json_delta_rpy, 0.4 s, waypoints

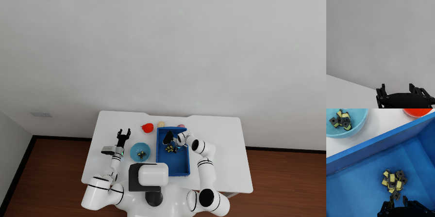R 406 -97 47, 12 10 -99, 94 -34 8, 26. L 473 277 153, 100 -7 -6, -4 -93 36, 62. Camera -112 -36 1417, 53 4 -84, 8 -100 1

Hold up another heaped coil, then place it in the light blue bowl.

{"right": {"position": {"x": 0.6, "y": 2.2, "z": -18.7}, "rotation": {"roll": 0.1, "pitch": 0.3, "yaw": -0.2}, "grip": 0.43}}
